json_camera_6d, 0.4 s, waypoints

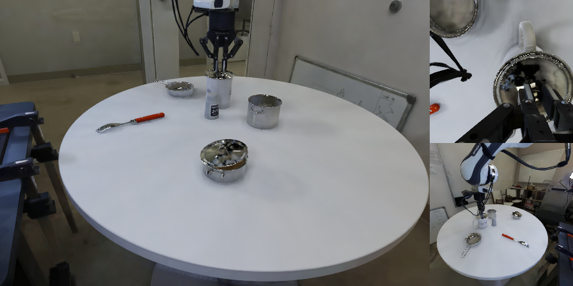R 15 -231 859, -4 86 51, 99 -2 11, 17. Camera 361, 3 -86 -51
{"arm": {"position": [0.015, -0.231, 0.859], "rotation": [-0.100, -0.515, 0.852, 0.994, -0.017, 0.106], "gripper": 0.017}}

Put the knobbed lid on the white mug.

{"arm": {"position": [0.015, -0.231, 0.858], "rotation": [-0.099, -0.514, 0.852, 0.994, -0.016, 0.106], "gripper": 0.042}}
